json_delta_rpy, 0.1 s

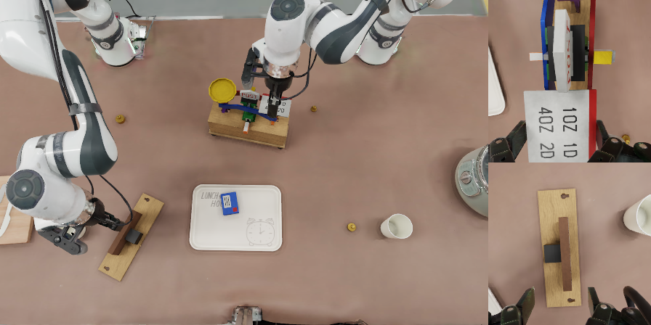R 719 -381 181, -1 1 -100, -43 -90 0, 60. L 374 96 218, 9 -1 -100, -98 19 -9, 74. Camera 852 20 1050, -33 -2 -94, -1 100 -2

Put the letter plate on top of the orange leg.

{"right": {"grip": 0.72}, "left": {"position": {"x": 0.2, "y": 0.3, "z": 1.7}, "rotation": {"roll": -0.1, "pitch": -0.8, "yaw": -0.1}, "grip": 0.40}}
